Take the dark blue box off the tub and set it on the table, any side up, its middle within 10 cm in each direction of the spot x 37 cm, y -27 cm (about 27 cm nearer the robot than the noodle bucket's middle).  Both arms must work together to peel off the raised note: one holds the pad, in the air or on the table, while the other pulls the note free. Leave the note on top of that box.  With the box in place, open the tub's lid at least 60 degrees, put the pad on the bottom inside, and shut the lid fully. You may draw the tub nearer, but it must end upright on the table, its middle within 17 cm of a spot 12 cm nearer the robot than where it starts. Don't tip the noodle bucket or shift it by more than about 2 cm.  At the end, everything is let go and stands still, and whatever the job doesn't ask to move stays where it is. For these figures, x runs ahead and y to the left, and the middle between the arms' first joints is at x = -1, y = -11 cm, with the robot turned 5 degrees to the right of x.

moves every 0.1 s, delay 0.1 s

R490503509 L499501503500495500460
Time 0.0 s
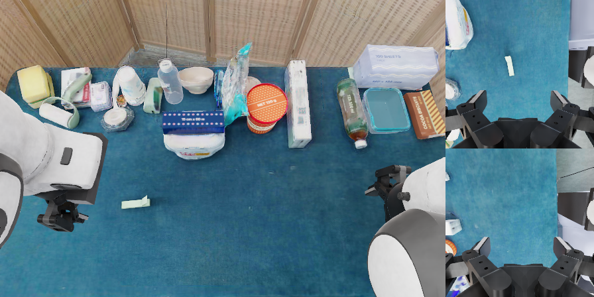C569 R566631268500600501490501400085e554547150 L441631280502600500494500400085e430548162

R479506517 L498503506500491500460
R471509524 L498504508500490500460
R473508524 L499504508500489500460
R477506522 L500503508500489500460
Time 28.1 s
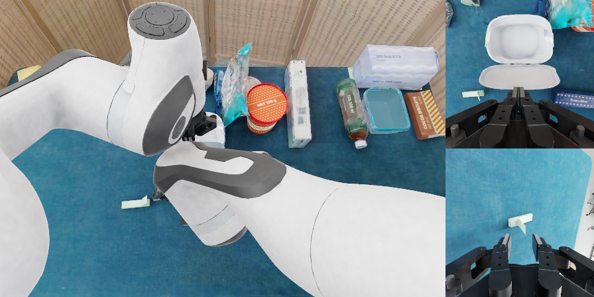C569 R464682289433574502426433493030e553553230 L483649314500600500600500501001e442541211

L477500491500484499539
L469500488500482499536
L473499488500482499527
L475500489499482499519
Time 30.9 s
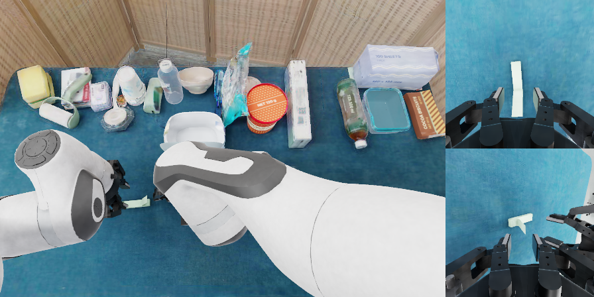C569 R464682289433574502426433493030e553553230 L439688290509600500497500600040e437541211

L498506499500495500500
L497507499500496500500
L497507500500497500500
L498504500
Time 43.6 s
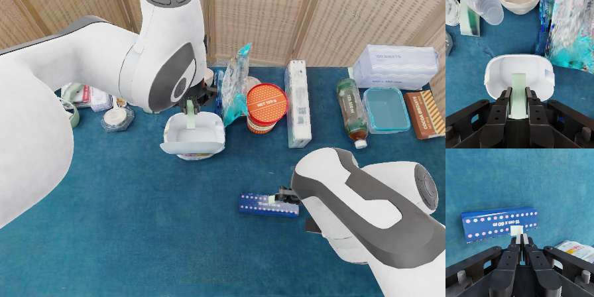C569 R535678288454588512412453507002e553541199 L482656336500600502600500502016e440548232

L500535501500501500490
L500530501
L501530501
L501533501
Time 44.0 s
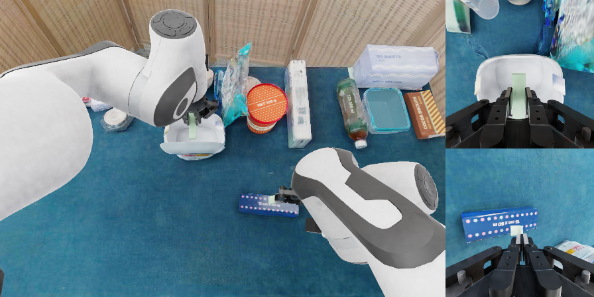C569 R535678288454588512412453507002e553541199 L482672335500600502600500501016e440552240

L500533501
L500532501
L500530501
L501518501
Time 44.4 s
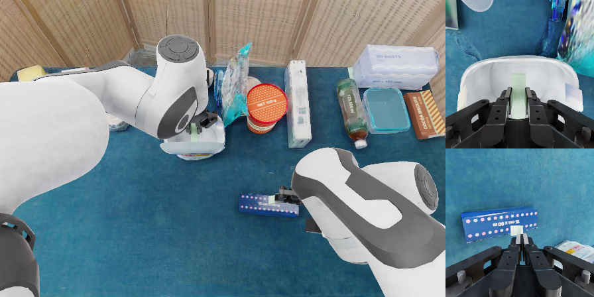C569 R535678288454588512412453507002e553541199 L482686335500600502600500501016e440557246

R499508500 L501515501
R497514500500502500498 L500513501
R497518501 L500518501
R498511502 L501513501
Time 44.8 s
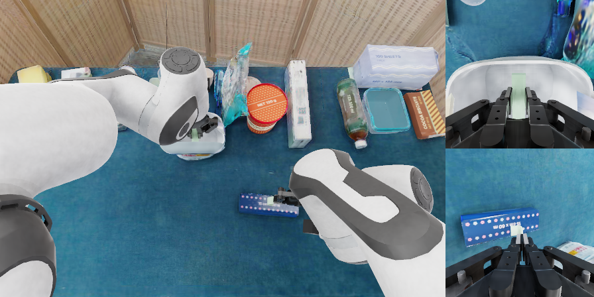C569 R535681287454588513412453508002e554541201 L482692335500600502600500501016e441559250

R499506503 L500507502
R499505502 L500506501
R499508501 L500509500
R499508502 L501509501
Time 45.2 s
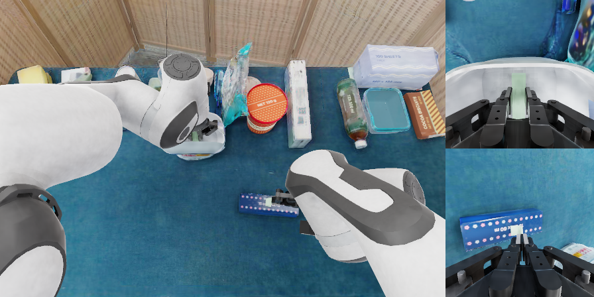C569 R534685287454588513412453508002e556542205 L482697335500600502600500501016e441562252

R499504503 L501504501
R499505502 L501503501
R499506501 L500504501
R499508501 L500506501
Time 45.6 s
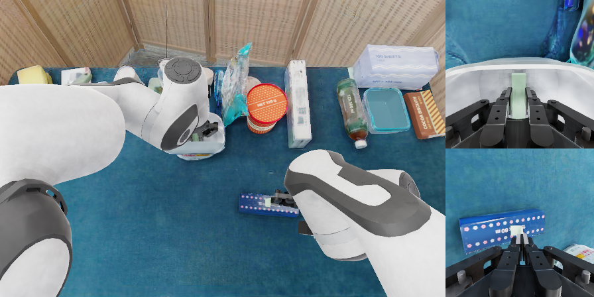C569 R534686287454588513412453508002e557543207 L482699335500600502600500501016e442563253

R500505502 L500503501
R500502502
hold
hold
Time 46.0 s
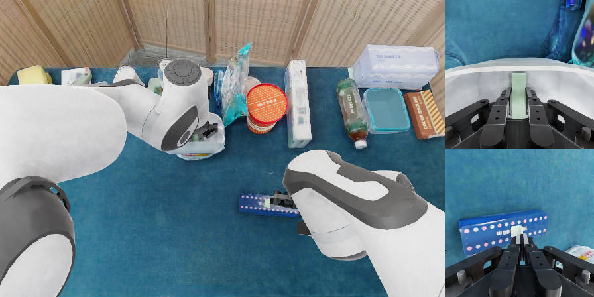C569 R534688287454588513412453508002e558543209 L482701335500600502600500501016e442564254

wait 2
R500500501500501500533 L500500500500500500514
R500500501500501500533 L500500500500500500511
R500500501500500500530 L500500500500500500511
R500500500500500500522
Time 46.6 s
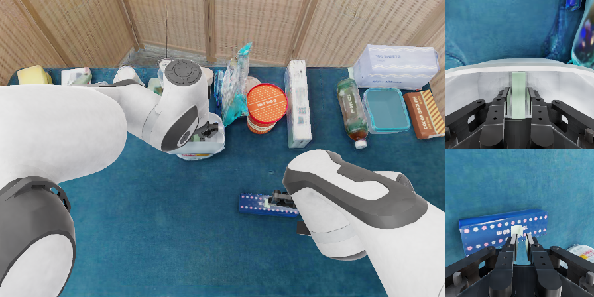C569 R534688288454588514412453509017e558543209 L482701335500600502600500501026e442563254

R503493499500500500513 L500485500
R507486498500500500505 L500470500
R510481496 L500458499
R507488496 L500474497
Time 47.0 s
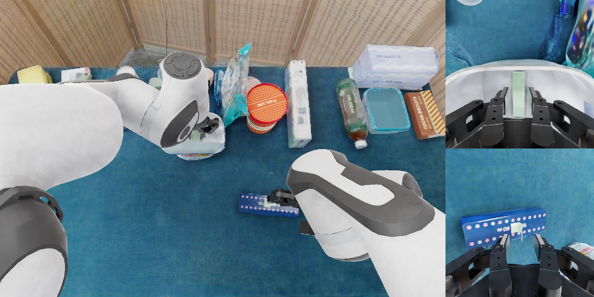C569 R535686288454588514412453509035e557543207 L482695336500600503600500501028e442561252

R511480495 L500473497
R517468494 L500462498
R526450491 L500440499
R526448488 L499437497
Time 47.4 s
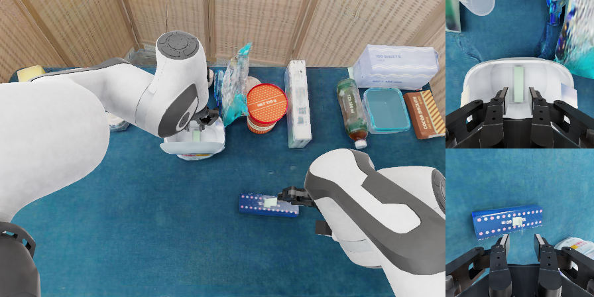C569 R541674286454588515412453508035e552541195 L482678336500600503600500501028e441555243

R515472492 L501455497
R505493497 L500467498
R498507499 L500469498
R500503500 L500468491
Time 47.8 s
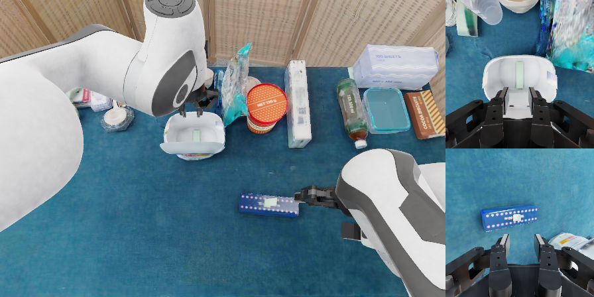C569 R546664284454588514412453509035e546541183 L482659336500600503600500501028e441548233

R501498501 L501469484
L500483474
L500494469
L500502465499501499500
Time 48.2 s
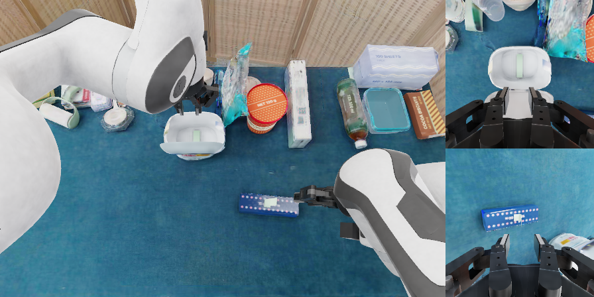C569 R546664284454588514412453508035e546540183 L482648329499600502600501501028e441544223

L501501465
L500500467499500499500
L500501472
L500501479
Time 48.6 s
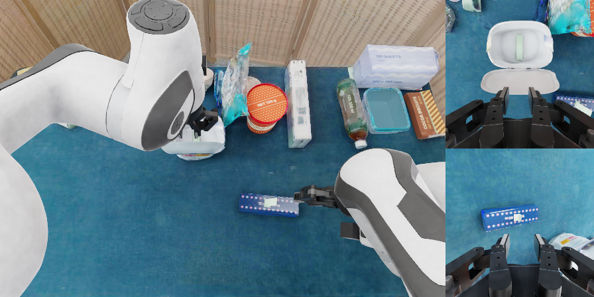C569 R546664284454588514412453509035e546540183 L482648315500600501600500501028e441541212

L501501489
L501501490
L501501490499500500500
L500501487
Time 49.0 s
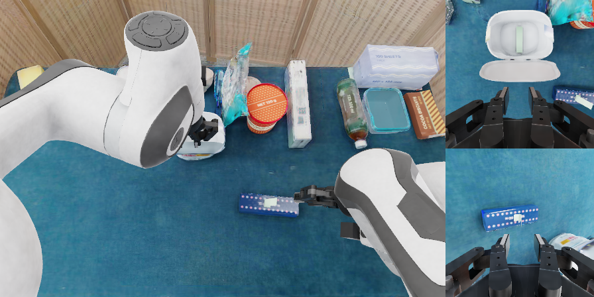C569 R547664284454588514412453509035e546540183 L482649310500600501600500501028e442541207

L500499489
L500500491
L500501491
L501501491
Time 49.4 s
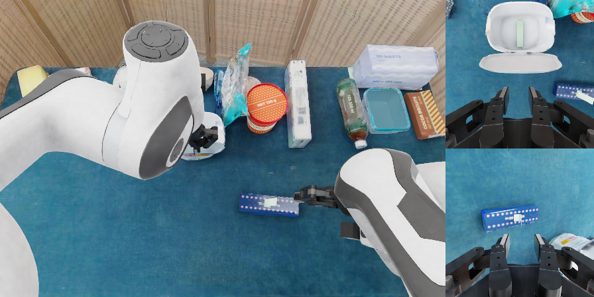C569 R547664284454588514412453509035e546540183 L482649307500600500600500501028e442540204

L501500492
L501500495
L500501498
hold
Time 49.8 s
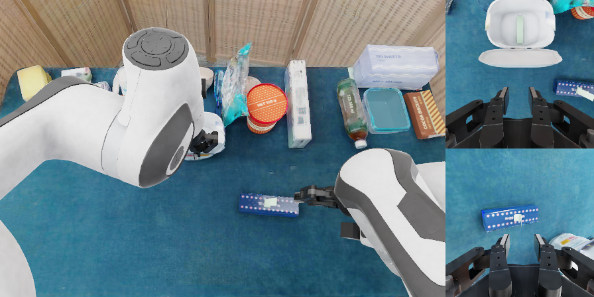C569 R547664284454588514412453509035e546540183 L482648304500600500600500501028e442540202

hold
L500514497
L501527495
L501525506
L501511520
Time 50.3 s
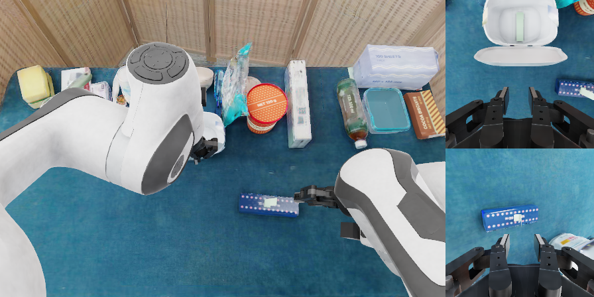C569 R547664284454588514412453509035e546540183 L482655303500600500600500501028e442540204

L499496532
L499496533
L500500533
L500502534
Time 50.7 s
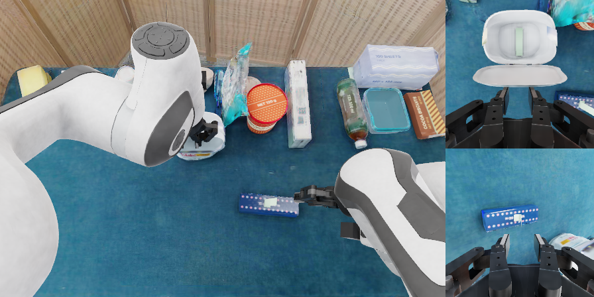C569 R547664284454588514412453509035e546540183 L482655313500600501600500501028e442542213

L500507533
L500510532
L500516529
L500518528
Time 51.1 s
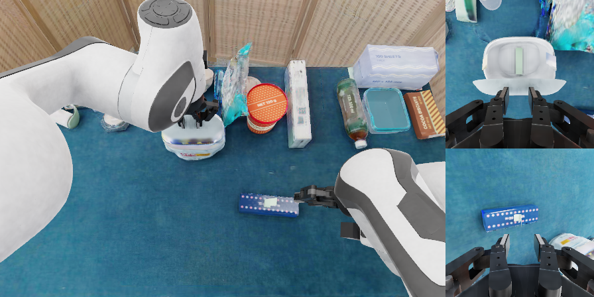C569 R547664284454588514412453509035e546540183 L482658328500600500600500501028e441546227

L500523525
L501523521
L501516513
L501513508
